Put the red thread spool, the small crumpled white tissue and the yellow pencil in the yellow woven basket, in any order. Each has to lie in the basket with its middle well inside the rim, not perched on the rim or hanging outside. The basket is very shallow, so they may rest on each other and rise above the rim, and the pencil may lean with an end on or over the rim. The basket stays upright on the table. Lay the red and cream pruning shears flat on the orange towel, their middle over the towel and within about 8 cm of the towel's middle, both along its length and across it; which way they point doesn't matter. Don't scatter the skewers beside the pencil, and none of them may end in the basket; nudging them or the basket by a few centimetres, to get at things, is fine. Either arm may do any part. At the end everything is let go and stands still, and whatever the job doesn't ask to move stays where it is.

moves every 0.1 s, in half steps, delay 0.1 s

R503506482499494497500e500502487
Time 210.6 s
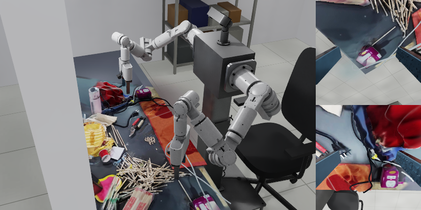C535 R450793717497600496465503593094e482755760 L526770517503600500531499595094e570735500

R510524433497478497500e500510455 L504504501
R524542379496460494500e501514417 L504504501
R541552340498446493500e506510387
R557554319500436496500e510502369
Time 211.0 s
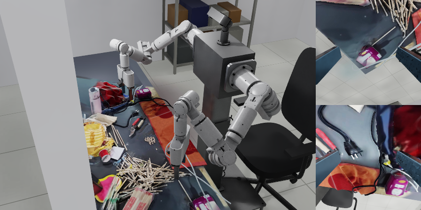C535 R455801695504600495440506580094e483756747 L526770517503600500531499595094e570735500

R566546322501430503500e519496368
R560536350504436508500e523488381
R553524381505448508500e523486404
R534512427504468508500e516488440
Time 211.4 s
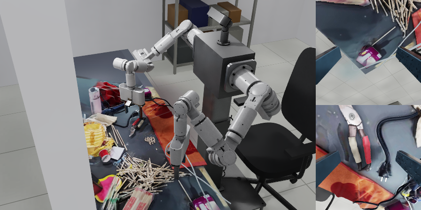C535 R467809664502600501410501544094e485755725 L526770517503600500531499595094e570735500

R514504469499488504500e508496478
R501502492
R500500496
hold
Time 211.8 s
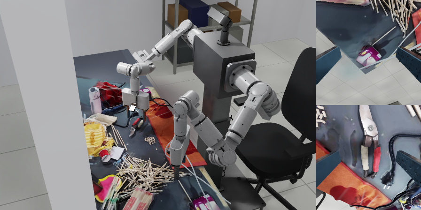C535 R469809660500600501408500539094e487754719 L526770517503600500531499595094e570735500

hold
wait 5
R499512504500500500495
R498524506500500500495
R499528508500500500491
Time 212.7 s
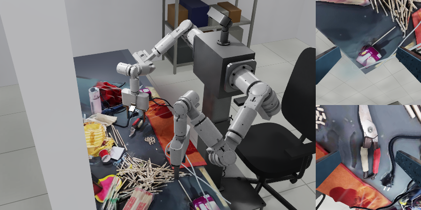C535 R469811660500600500408500539091e487754720 L526770517503600500531499595094e570735500

R499524508501498498491
R498524506501498498491
R499526504500500500491
R500528504500500500491
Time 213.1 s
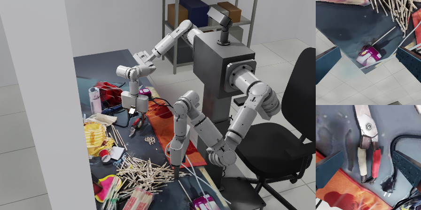C535 R468816661501600500407501538080e488756722 L526770517503600500531499595094e570735500

R500526504500500500491
R499522504500500500493
R499520502
R500518500
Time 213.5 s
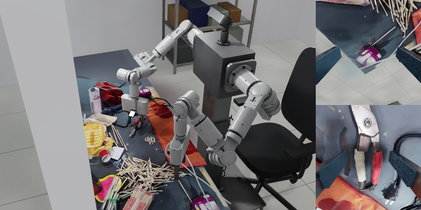C535 R468821661501600500407501538070e489759723 L526770517503600500531499595094e570735500

R500512500
R502508501
R502508501
R500504500500500500495
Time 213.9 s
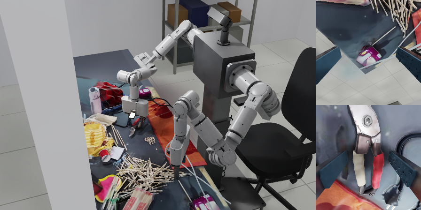C535 R468824662501600500407501538070e490760723 L526770517503600500531499595094e570735500

R500500500500500500495
R500500500500500500491
R500502500500500500491
R500500500500500500491
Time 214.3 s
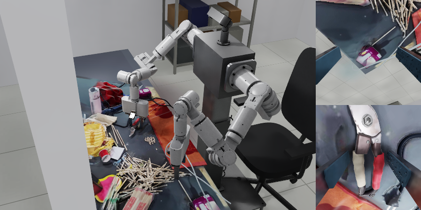C535 R468824661501600500407501538059e490760723 L526770517503600500531499595094e570735500

R500500500500500500491
R500500500500500500491
R500500500500500500493
R500500500500500500495
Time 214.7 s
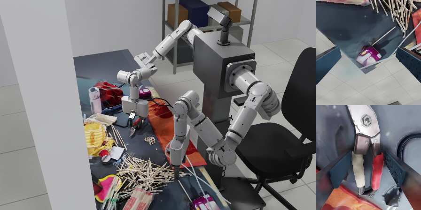C535 R468824662500600500407501538053e490760723 L526770517503600500531499595094e570735500

R500500500500500500495
R500488500500500500506
R500476500
R500474500
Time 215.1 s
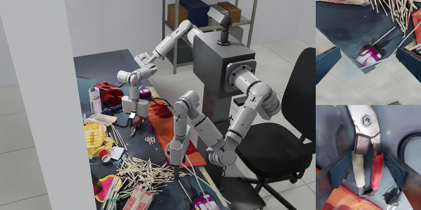C535 R469823662501600500407501537053e490759723 L526770517503600500531499595094e570735500

R500474500
R500474500
R498478499
R498490499
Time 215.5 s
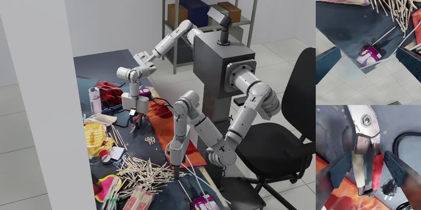C535 R468817662501600500407501537053e488758723 L526770517503600500531499595094e570735500

hold
hold
hold
R520502497502492501500e508508495
R573510489504468500500e532528484
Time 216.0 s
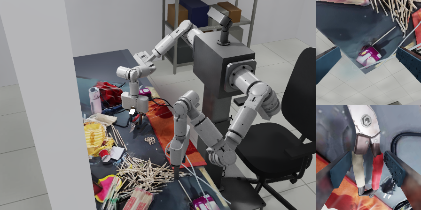C535 R469817662500600501407499536053e491759722 L526770517503600500531499595094e570735500

R628514484504444500500e557548474
R661508481503432499500e575558470
R662498484499432497500e582554469
R636490491496444499500e573544476
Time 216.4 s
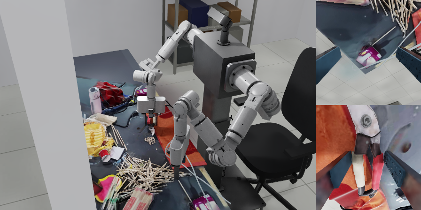C535 R500818659500600503401500488053e501767717 L526770517503600500531499595094e570735500

R585488495496466499500e548526486
R533496497498488499500e519510494
R506500500
hold
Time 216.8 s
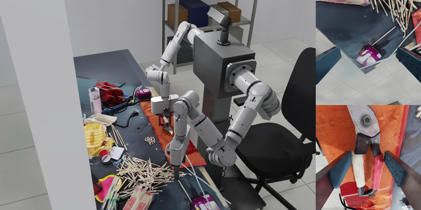C535 R512817658500600501404500473053e509772714 L526770517503600500531499595094e570735500

hold
hold
R500512500
R501524498
R500524500
